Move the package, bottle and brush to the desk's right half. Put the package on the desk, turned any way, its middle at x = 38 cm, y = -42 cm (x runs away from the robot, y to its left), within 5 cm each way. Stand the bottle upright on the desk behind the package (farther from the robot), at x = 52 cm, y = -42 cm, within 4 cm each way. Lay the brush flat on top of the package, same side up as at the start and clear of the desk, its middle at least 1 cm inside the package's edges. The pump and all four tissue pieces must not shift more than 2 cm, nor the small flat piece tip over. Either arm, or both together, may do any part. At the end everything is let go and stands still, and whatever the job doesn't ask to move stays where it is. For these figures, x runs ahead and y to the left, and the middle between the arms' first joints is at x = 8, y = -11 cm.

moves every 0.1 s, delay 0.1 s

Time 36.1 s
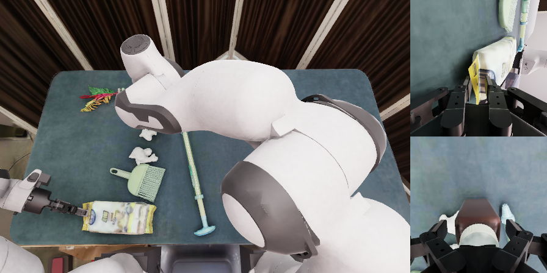C568 R463687345500600500600500496082e533570265 L401706261583551477552414496018e403568257

R501496498500500500460 L500500500500500500482
R501496498500500500460 L500500500500500500491
R501496498500500500460 L500500500500501500494
R501496498500500500460 L500501500500501500495
R501496498500500500460 L500501500500501500495
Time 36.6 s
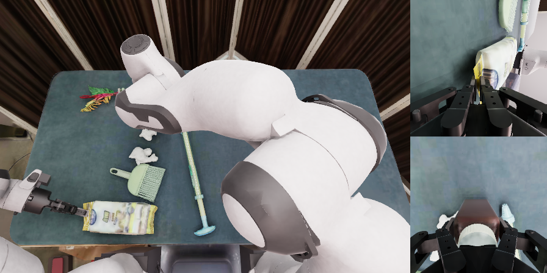C568 R463687345500600500600500496058e533570265 L402706261583551477552415496005e403568257

R501496498500500500460
R501496499
R500496500
R500497500
hold
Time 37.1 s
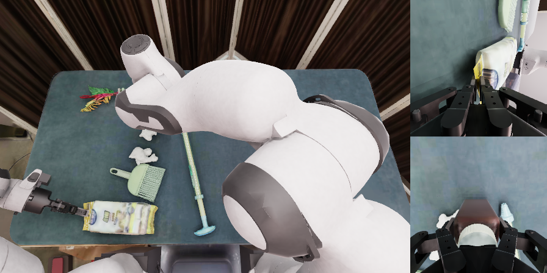C568 R463686345500600500600500496057e533569264 L402706261583551477552415496005e404567257

R500485500 L499485500499500499496
R500472500 L499470499499500497496
R500459500 L499455499498500495496
R500451498 L499442497497499493496
R499461497 L498451496497499495496
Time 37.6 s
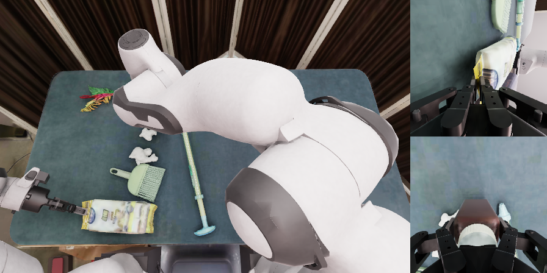C568 R464678346501600502600499496057e534567262 L402699262584549477549413495005e405565254

R497475497497500501490 L498465496497499497496
R496490497496500501490 L499479494496500498496
R495499497496499501490 L501486492496500497496
R495502497496499501490 L501490491495501497496
R495502498496499501490 L501490492495501497496
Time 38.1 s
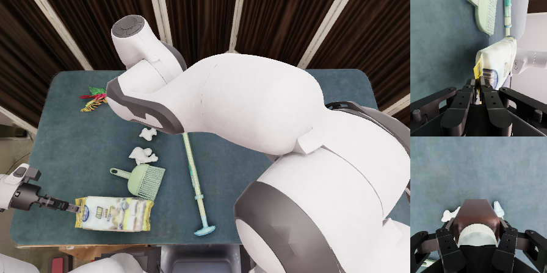C568 R465672346501600503600499496057e535564259 L401693263585549479549413494004e407561250

R495502498496499501490 L500490492496501497496
R495502498496499501490 L500490493496500498496
R494502498496499502490 L500491493496500498496
R494502498496499502490 L500491493496500498496
R494501499497499502490 L499491493496500498496
R495501500497499501490 L499491493496501498496
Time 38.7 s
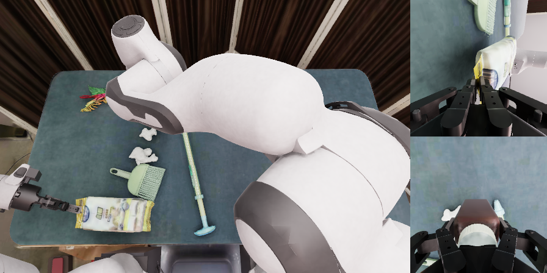C568 R465672345501600503600499496057e535564259 L402693263585549479549413494004e407561250

R496501500497499501490 L499491493496501498496
R496501500497499501490 L499491493496501498496
R495501501497499501490 L499491493496500498496
R495501501497499501490 L499491493496500498496
R495501501497499502490 L499491495496500498496
R495501501497499502490 L499492495497500498496
R495501501497499502490 L499492496497500498496
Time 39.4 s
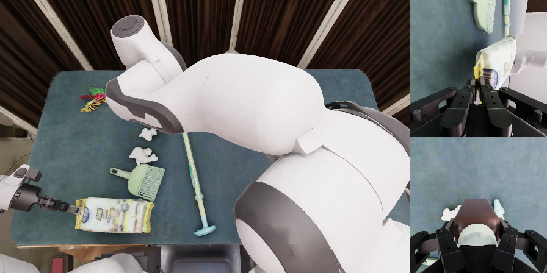C568 R465672345501600502600499495057e535564259 L402692262585548478548412495004e407561250

R495501502498499501490 L498492496497500498496
R495501502 L498492496497500498496
R495501502 L498492496497500498496
R495501502 L498493496497500499496
R495501502 L498493496
R495501502 L497494497
R496501502 L497494498
R497501502 L498494499
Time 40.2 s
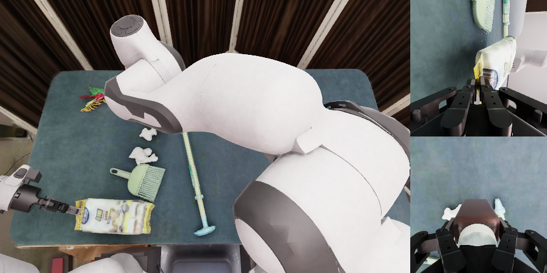C568 R464672344501600501600499496057e535564259 L402692261585547477547412497004e407561249

R499501502 L498495500
L498496500
L499498500
hold
hold
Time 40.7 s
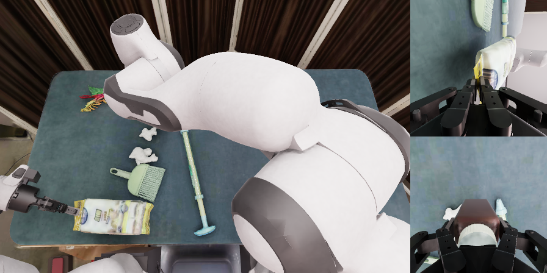C568 R463672345500600500600500496057e535565260 L402691261585547477547412497004e407561249

hold
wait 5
R512499498 L514499503
R523497496 L529498506
R534496494 L543498509499500501496
R532495492 L541499510
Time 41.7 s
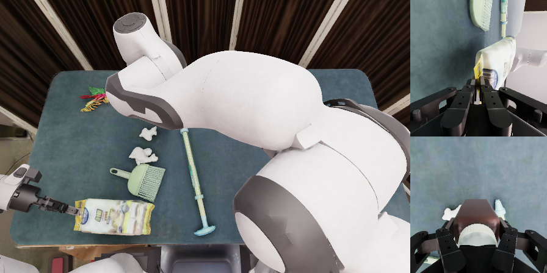C568 R465673346500600500600500496057e536565260 L404690261586546475547412498004e408560249

R535493489 L545500512501499503496
R536492487 L546503513502498505496
R540493485 L551504513502497505496
R533494487 L541504511502497505496
R535495487 L543504510502497504496
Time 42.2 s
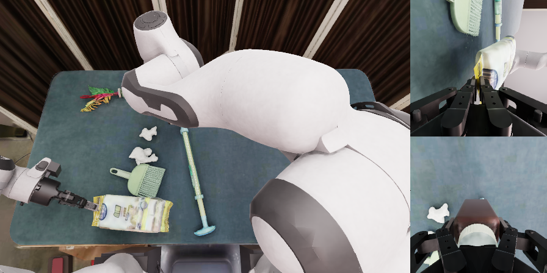C568 R477672345501600498600499496057e540561257 L419688265585545472547412499004e414557246

R536496487 L544504511502496504496
R540497486 L549504513502496504496
R533497488 L540504510502497504496
R536497488503500501490 L542504510502497504496
R537497488503500501490 L544505510502497503496
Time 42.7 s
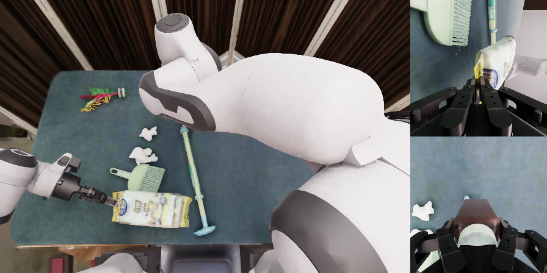C568 R487672343501600497600499497057e544558253 L433688268584546472548412499004e419554242

R541498488503500501490 L549505512502496503496
R534498489503500501490 L539506509502497503496
R535498489503500500490 L540506508502497503496
R536498488503500500490 L541506509502497503496
R540498487504500500490 L547506511502496503496
